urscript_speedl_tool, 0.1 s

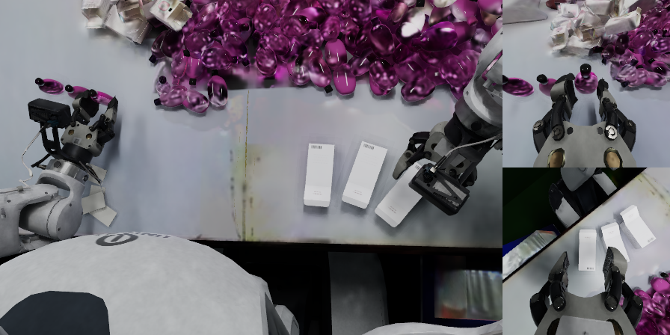R 113 753 50, -45 71 -55, -77 0 63, 67. L -471 798 231, 23 31 92, 97 -1 -24, 38. Camera 854, -20 97 11, 98 21 0

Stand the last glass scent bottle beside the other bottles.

speedl(in_tool([0.000, 0.000, 0.000, 0.00, 0.00, 0.00]), a=5) # right
rq_move(115) # right
speedl(in_tool([-0.021, -0.003, 0.006, -0.04, 0.03, 0.02]), a=5) # left
rq_move(188) # left
